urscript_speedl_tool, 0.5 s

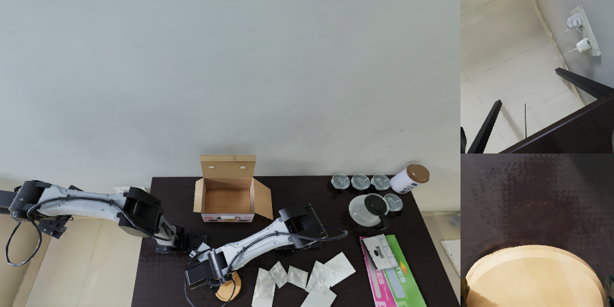R -34 928 61, -6 100 2, 56 2 83, 91. L -503 747 212, -21 96 20, 43 -10 90, 98. Camera 1001, 1 86 50, 100 -1 0

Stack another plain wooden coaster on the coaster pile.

speedl(in_tool([-0.025, -0.045, 0.016, 0.00, 0.00, -0.27]), a=5) # right
rq_move(33) # right
speedl(in_tool([0.000, 0.000, 0.000, 0.00, 0.00, 0.00]), a=5) # left
rq_move(0) # left
